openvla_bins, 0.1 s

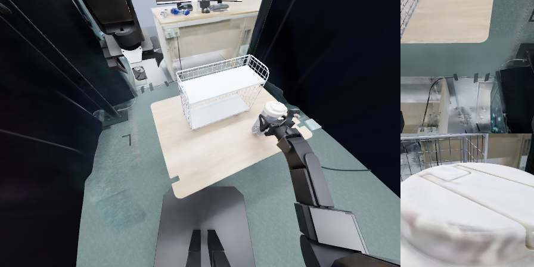R 314 -83 520, -18 -75 63, 98 -15 11, 67. L -194 -222 370, -16 12 98, -93 32 -19, 99. Base. Camera 544, 0 -50 -86

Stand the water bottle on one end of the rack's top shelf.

126 120 117 126 125 128 133 128 128 128 128 128 128 253 128 128 128
